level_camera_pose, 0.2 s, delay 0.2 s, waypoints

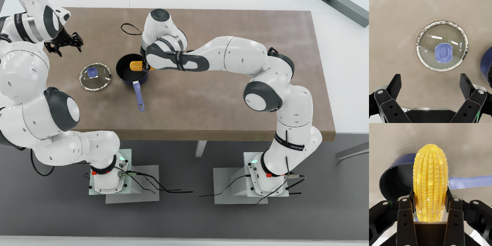R -189 1008 651, -30 95 0, 3 1 -100, 43. L -522 948 681, 0 100 0, 96 0 28, 87. Camera 1171, 1 94 33, 100 -1 0
R453752413470595500503501400043 L369737420500600500596500528087

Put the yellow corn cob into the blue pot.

R433759423469595503488500401004
